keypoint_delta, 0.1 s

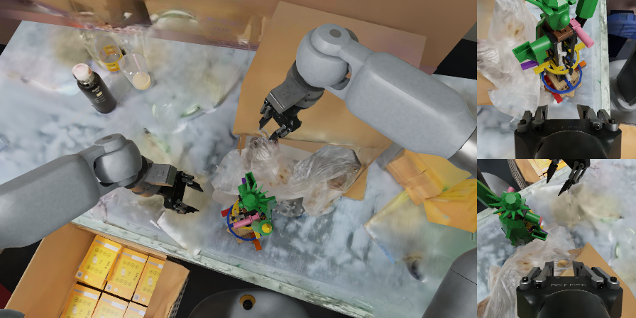R 65 811 361, -29 96 -4, -61 -15 78, 31. L -103 948 232, 48 88 -4, -18 5 -98, 50. Camera 1158, 0 94 34, 100 0 0

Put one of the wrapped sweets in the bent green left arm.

R505517492454484504495495458 L500500500499500495501500504
